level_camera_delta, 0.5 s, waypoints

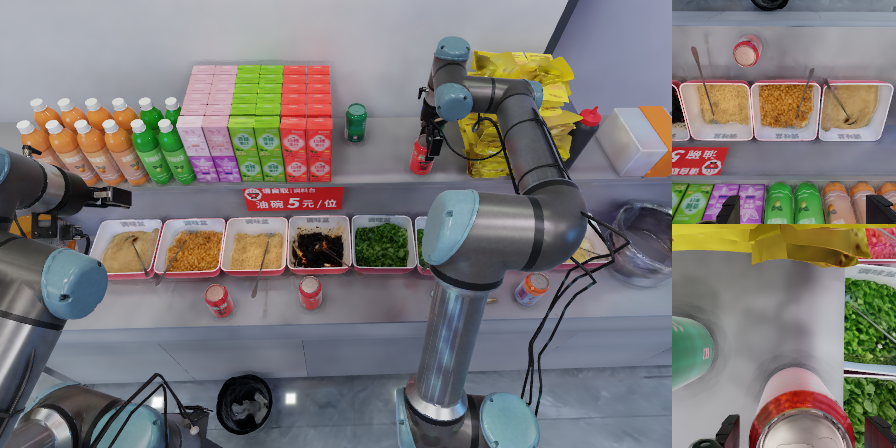R 270 823 837, 0 100 0, 4 0 -100, 87. L -434 624 477, -1 87 50, -100 1 -5, 88. Camera 1170, 1 82 57, 100 -2 0

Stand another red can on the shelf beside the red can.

R500457500500500500501
